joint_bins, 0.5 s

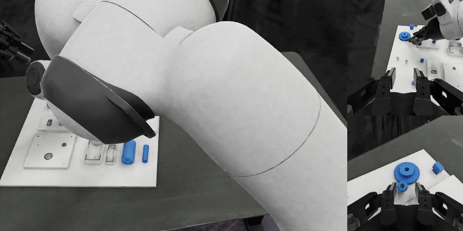R joints 63 46 -32 -107 -44 147 74, 607 21 42, 53 -47 -70, -66 -75 1, 36. L joints 12 38 2 -86 -44 101 82, 664 253 176, -6 -71 -70, -100 8 0, 33. Camera -120 -5 707, 67 -13 -73, -18 -98 1

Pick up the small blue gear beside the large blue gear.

128 128 128 128 128 128 128 106 128 128 128 128 128 128 128 100
